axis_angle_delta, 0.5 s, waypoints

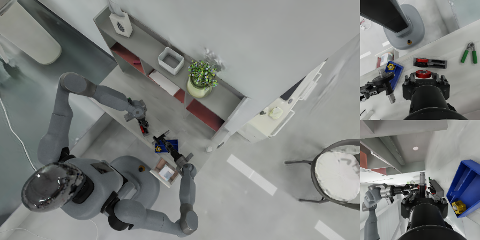R 410 -62 130, 20 98 -7, -15 -4 -99, 22. L 420 90 120, -3 -8 -100, 42 91 -9, 60. Camera 288 -314 1611, 20 15 -97, 62 -79 0

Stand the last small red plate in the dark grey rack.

right position: 0.0 0.0 0.1; rotation: -0.98 -0.17 -0.11 0.1; gripper: 0.0
left position: 3.2 5.6 -0.9; rotation: 0.70 -0.29 -0.65 5.8; gripper: 1.9
